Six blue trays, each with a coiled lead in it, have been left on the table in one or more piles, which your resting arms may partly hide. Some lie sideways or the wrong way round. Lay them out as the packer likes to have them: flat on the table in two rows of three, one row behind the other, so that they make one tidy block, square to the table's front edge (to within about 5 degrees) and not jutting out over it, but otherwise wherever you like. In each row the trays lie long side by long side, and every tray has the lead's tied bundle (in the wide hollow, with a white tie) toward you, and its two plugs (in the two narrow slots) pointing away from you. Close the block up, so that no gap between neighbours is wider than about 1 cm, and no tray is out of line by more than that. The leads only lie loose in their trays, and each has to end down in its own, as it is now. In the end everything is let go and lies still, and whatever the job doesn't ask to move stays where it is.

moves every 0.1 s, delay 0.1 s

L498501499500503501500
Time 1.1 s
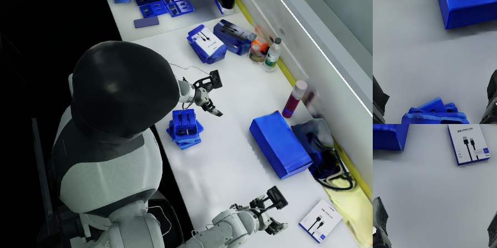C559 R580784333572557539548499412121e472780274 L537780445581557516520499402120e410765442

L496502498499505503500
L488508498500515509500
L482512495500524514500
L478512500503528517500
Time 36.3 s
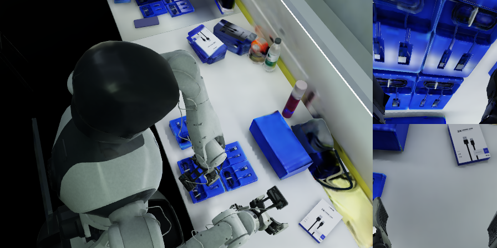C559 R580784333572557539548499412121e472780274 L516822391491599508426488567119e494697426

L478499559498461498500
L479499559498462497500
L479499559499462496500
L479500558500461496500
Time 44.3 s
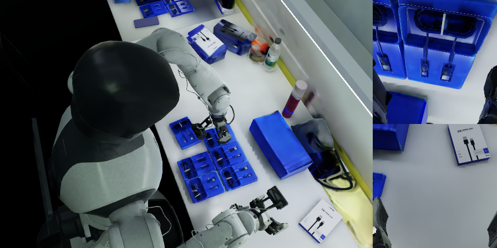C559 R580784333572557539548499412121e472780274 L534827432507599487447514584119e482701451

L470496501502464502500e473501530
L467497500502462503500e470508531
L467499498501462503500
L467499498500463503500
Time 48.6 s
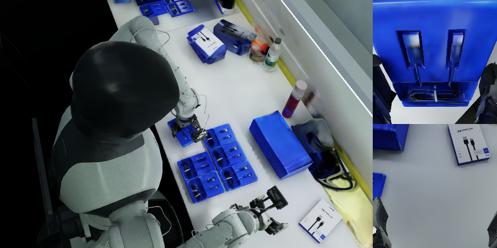C559 R580784333572557539548499412121e472780274 L500831437500600500422500437103e456712471

L501499485499464499490
L500499485500462500490
L501498485500461500490
L501498484499462500490e491519500
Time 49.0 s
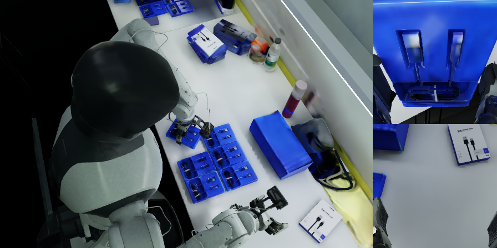C559 R580784333572557539548499412121e472780274 L499831432500600500468500405103e453717471

L502499485499462499490e488522500
L501500484499461499490
L501500486499467500490
L501500488499473500490
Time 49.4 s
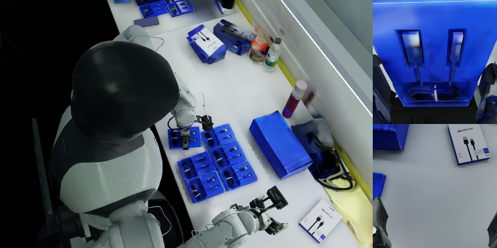C559 R580784333572557539548499412121e472780274 L499831427501600500517500401103e450724471

L502501493500484499490
L502501496500494499490
L502500498
L502499499
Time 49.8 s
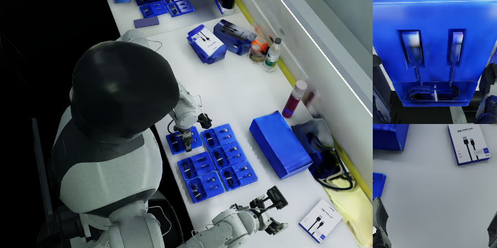C559 R580784333572557539548499412121e472780274 L499832425501600501536500407103e448728470

L502499499
L503498499
L503498499
L502499500
hold
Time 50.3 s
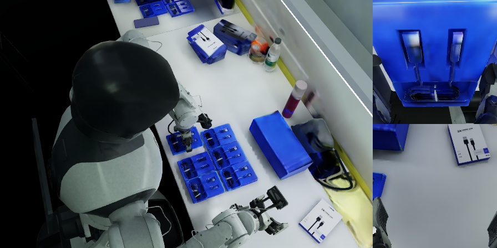C559 R580784333572557539548499412121e472780274 L500831425501600501536500407103e448729470

hold
L500503500
L500507500
L500512500
L500516500
L502514501
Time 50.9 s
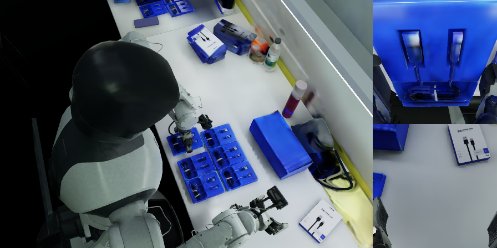C559 R580784333572557539548499412121e472780274 L500835425502600501536500407103e449730469

L505511502
L505507502
L502505502
L500503501
